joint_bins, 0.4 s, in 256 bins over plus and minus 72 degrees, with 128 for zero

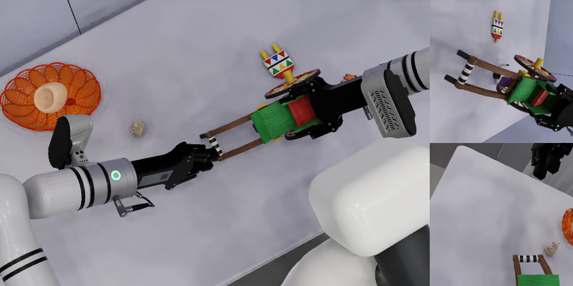R joints 28 54 -158 -115 -10 -1 31, 292 -105 172, 35 67 -65, 89 -2 46, 54. L joints -30 -97 82 71 83 100 -196, 286 66 229, -14 -86 -48, 9 -50 86, 19. Camera 14 224 1205, 28 -17 -94, -53 -85 0

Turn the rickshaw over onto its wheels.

121 149 132 120 147 163 149 51 128 128 128 128 128 128 128 76
